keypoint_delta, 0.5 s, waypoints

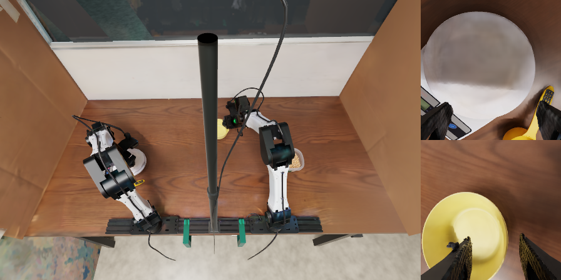R 82 886 701, -38 80 46, 91 25 33, 44. L -410 869 468, 6 99 13, 83 2 -56, 83. Camera 959, -1 83 56, 100 1 0

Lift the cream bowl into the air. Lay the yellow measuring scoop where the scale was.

R500500500504501501496499499 L468511389532488549507495525
